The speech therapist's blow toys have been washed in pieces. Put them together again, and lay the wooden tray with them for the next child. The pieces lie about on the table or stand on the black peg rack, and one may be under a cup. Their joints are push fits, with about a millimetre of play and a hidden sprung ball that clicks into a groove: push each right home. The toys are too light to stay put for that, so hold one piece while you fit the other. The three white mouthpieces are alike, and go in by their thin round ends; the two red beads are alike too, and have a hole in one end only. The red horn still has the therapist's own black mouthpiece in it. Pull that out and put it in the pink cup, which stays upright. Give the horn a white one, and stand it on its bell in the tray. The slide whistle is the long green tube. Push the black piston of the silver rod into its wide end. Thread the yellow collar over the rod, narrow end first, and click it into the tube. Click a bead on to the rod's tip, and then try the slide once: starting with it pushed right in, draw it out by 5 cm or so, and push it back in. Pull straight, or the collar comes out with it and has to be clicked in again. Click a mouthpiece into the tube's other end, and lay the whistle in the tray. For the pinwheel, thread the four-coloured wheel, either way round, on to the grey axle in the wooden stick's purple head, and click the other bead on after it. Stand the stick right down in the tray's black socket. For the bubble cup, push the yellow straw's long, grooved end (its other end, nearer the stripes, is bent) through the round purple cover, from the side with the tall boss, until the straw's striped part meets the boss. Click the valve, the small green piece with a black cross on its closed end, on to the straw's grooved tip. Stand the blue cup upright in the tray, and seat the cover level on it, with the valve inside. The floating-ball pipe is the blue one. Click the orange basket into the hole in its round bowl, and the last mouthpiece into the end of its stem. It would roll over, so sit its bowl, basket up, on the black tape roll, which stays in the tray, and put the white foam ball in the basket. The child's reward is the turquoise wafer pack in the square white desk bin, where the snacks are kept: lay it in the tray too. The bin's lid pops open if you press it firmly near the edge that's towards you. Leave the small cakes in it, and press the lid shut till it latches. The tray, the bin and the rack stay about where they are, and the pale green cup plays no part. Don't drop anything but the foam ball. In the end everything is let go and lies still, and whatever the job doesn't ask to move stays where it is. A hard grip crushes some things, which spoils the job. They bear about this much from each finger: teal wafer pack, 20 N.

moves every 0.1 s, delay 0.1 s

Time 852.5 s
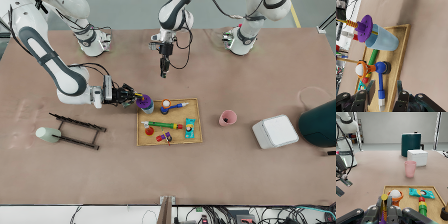C570 R466683339595530512512500401007e359582408 L492699377488566426473569567037e589578436

R506507497
R505505497
R503503498
R502502498
R501501499
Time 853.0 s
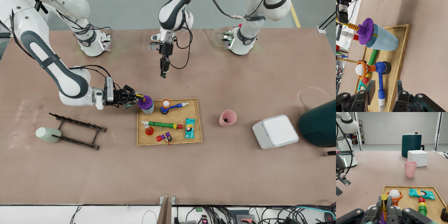C570 R467685339595529512513500401007e359584405 L492699377488566426473569567037e589578436

hold
hold
hold
hold
hold
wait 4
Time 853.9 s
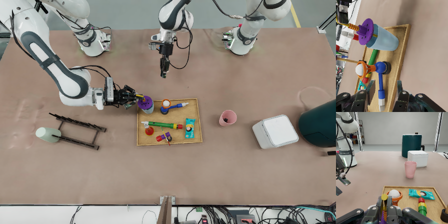C570 R468685339595529513513499401007e359584405 L492699377488566426473569567037e589578436

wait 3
R502502500500500498494
R503503500500500497494
R503504500500500497494
R502504499
R501503499
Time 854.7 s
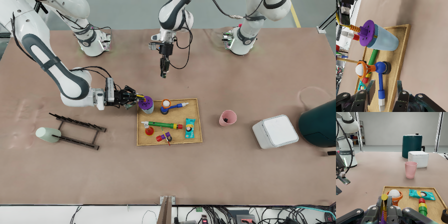C570 R468686339595528513514499401007e358585404 L492699377488566426473569567037e589578436

R501502499
hold
hold
hold
R501498500
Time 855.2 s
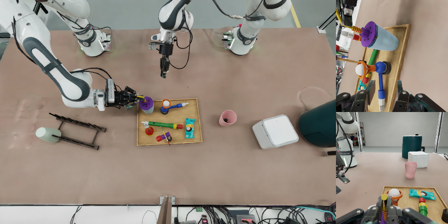C570 R468688339595527513514499401007e358587402 L492699377488566426473569567037e589578436

hold
R501500500
R500501500
R500503499
R500505499
R501507499
R501507499
R501506499
R501504498
R501502498
